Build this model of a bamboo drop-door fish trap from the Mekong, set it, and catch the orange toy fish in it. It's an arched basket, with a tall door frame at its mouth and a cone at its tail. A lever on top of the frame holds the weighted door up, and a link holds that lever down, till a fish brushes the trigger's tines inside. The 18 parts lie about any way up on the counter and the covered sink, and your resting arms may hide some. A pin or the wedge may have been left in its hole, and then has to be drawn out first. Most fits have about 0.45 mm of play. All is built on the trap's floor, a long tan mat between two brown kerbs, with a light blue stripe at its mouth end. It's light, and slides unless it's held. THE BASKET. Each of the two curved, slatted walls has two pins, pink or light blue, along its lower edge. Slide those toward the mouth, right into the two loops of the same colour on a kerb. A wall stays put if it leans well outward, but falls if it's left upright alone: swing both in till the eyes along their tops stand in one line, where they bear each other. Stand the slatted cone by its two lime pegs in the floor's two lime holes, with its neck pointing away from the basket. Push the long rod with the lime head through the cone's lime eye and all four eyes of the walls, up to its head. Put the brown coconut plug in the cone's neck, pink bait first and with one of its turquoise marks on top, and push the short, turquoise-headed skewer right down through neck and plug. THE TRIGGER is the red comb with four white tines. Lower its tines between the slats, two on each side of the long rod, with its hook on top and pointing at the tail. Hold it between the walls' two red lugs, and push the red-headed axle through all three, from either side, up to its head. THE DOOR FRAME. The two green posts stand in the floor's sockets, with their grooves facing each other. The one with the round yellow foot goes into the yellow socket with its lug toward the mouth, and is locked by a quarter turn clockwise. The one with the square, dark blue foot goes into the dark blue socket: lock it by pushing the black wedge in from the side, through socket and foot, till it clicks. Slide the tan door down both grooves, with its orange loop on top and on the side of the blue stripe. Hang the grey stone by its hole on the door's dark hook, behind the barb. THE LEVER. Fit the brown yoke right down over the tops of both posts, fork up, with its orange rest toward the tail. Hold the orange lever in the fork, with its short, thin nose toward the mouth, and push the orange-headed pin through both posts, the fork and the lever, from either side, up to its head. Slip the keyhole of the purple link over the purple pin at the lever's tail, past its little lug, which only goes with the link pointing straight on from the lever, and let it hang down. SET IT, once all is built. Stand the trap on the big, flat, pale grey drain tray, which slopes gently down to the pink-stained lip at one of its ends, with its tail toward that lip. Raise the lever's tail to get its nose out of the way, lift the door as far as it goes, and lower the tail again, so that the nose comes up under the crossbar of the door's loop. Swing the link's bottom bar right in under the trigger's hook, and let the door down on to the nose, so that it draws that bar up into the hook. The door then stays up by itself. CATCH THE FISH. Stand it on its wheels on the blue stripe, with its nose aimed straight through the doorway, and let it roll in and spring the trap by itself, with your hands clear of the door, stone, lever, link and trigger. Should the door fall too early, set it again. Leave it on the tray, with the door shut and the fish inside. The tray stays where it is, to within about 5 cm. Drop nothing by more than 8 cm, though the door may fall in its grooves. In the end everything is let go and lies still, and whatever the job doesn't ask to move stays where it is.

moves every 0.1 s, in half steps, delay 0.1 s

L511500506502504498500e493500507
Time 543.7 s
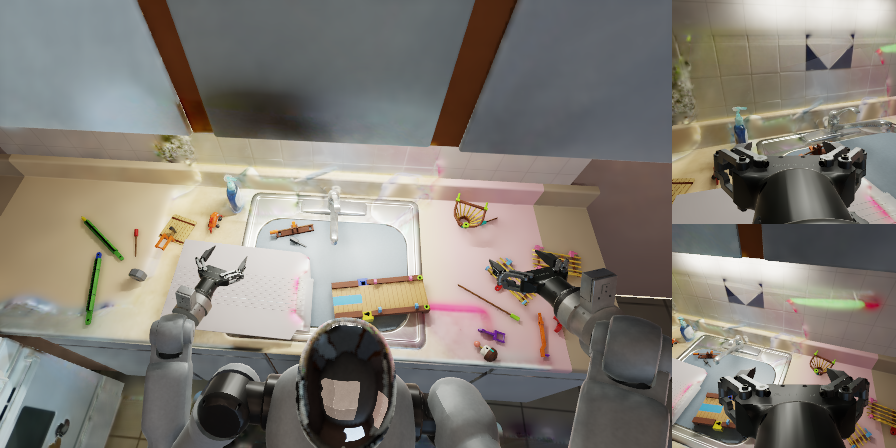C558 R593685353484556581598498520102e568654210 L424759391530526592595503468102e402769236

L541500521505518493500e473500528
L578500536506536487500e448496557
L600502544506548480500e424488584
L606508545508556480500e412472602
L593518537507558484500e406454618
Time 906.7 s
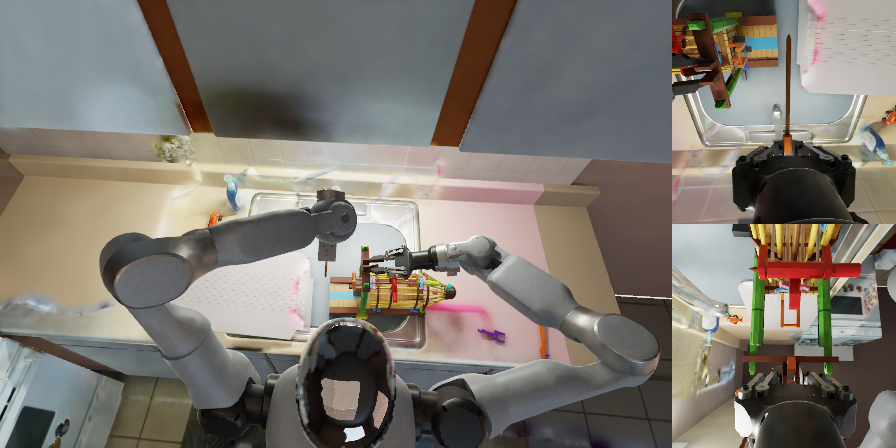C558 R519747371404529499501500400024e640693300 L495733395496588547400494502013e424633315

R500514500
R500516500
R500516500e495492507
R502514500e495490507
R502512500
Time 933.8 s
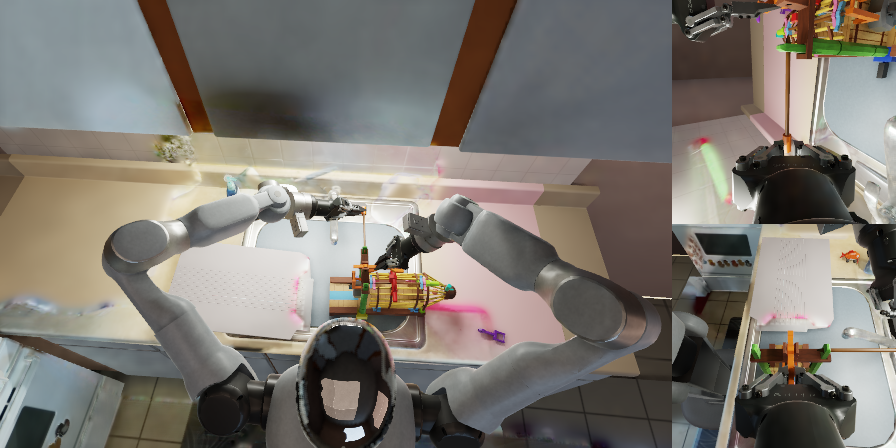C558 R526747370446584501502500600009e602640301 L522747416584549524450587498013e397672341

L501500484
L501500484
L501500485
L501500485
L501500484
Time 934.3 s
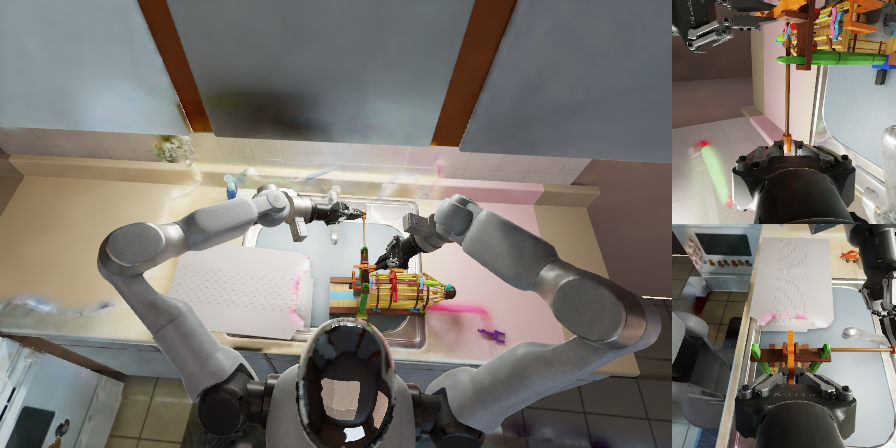C558 R526747370446584501502500600009e602640301 L522747413584549524450587498013e395672339

L501500484
R500500500502500498492 L501500484
R500500500501500496492 L499500486
R498500498501500494492 L499500486
R498498500500500492492 L502500487
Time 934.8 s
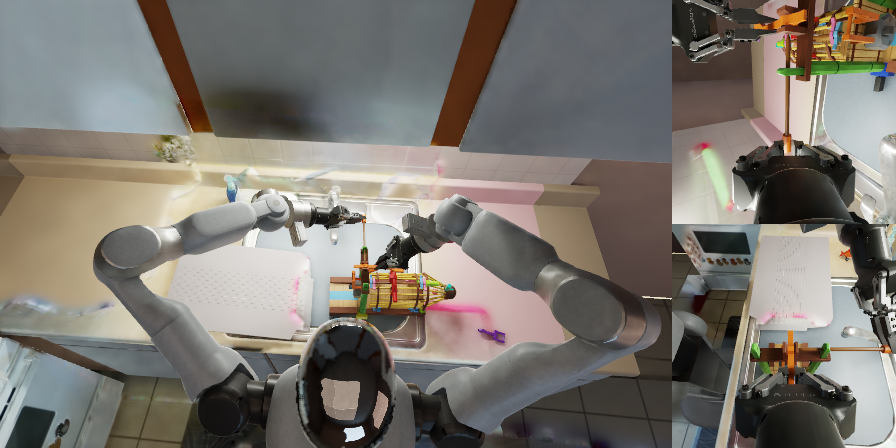C558 R526747370448585502503500600009e602639301 L522747410584549524450587498013e394672337

R500496500500500490492 L502500487e501490494
R500496500499500496492 L500500490e501490494
R500496502501500504492 L502500489
R500500502500500510492 L502500487
R500504500500500510492 L502500487
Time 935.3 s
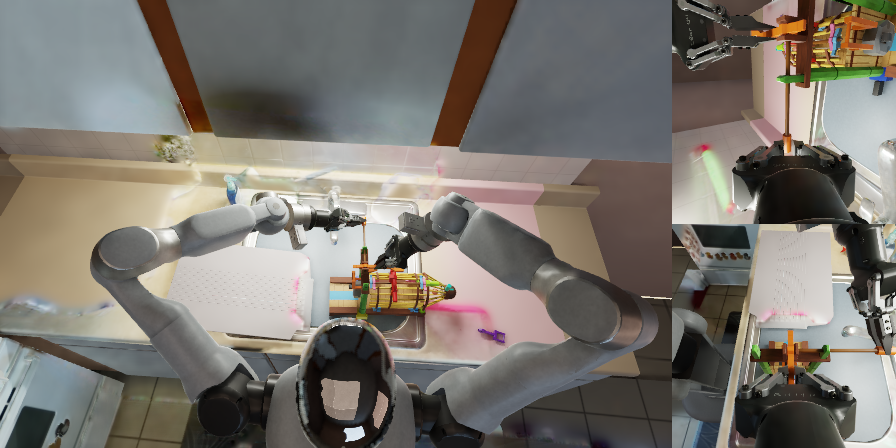C558 R526746370449586501502500600009e600638300 L522747407584549525450586499013e394671336

R500506500500502502492 L501500485
R500502500501502494492 L501500485
R500498500500500490492 L502500487
R500496502500500488492 L502500487
R500496502499500496492 L500500490
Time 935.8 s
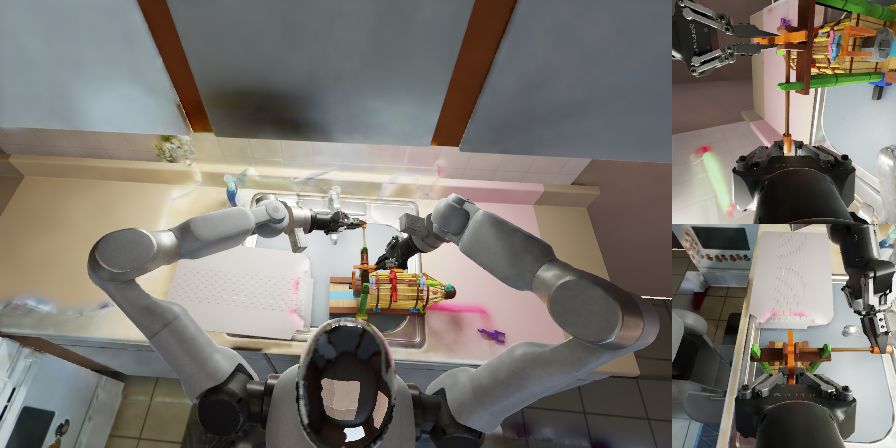C558 R526747370450587501503500600009e601639301 L522747405584549524450586498013e393671335

R500498502501500506492 L500500490
R500500502501500508492 L500500488
R500502502501500508492 L501500484
R498502502501500506492 L501502482
L503502481
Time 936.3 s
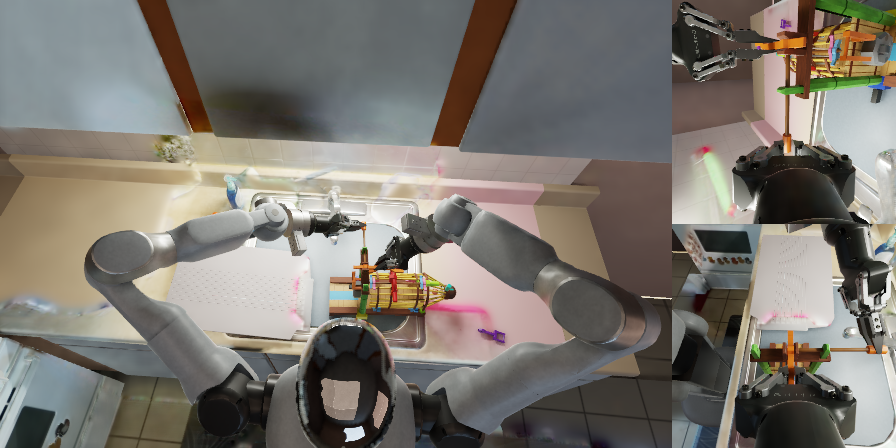C558 R526747370447585501502500600009e602639300 L522747403584549525450587498013e392671334

L501500484
L501500484
L501500484
L501500484
L501500484
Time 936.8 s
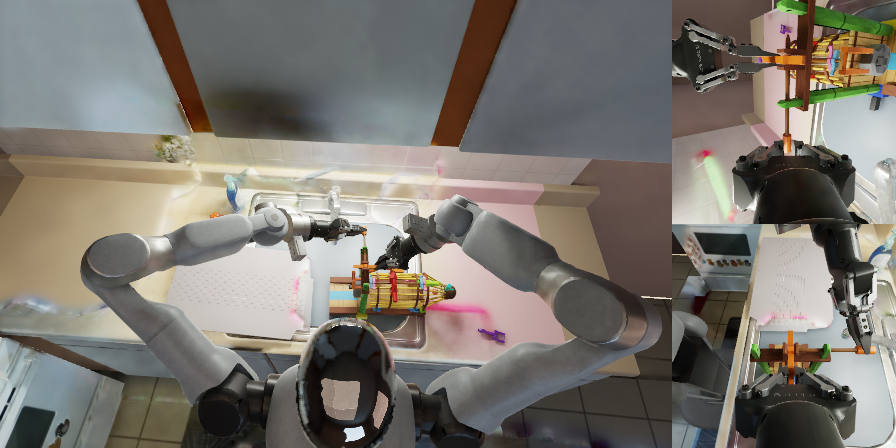C558 R526747370447585502503500600009e602640301 L522747399584549524450587498013e390671333

L501500484
L501500484
L501500485
L501500485e501490494
L501500484e500490492
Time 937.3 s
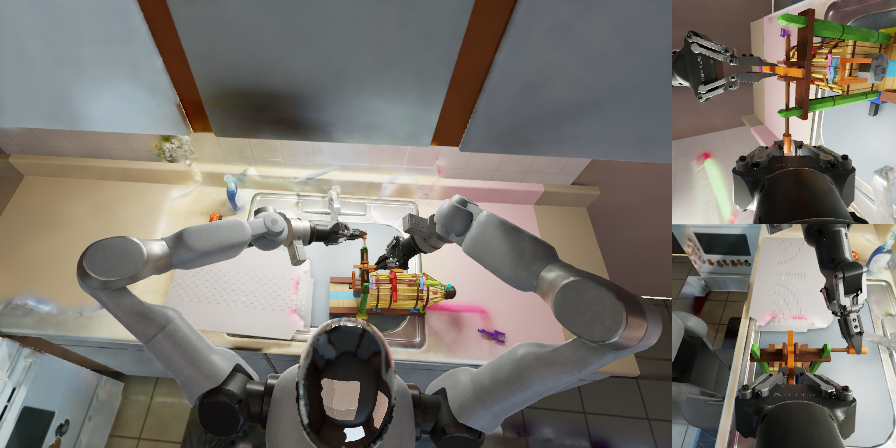C558 R526747370447584502503500600009e602640301 L522747396584549524450587498013e389670331

L501502482
L501500484
L501500484
L501500484
L501500484
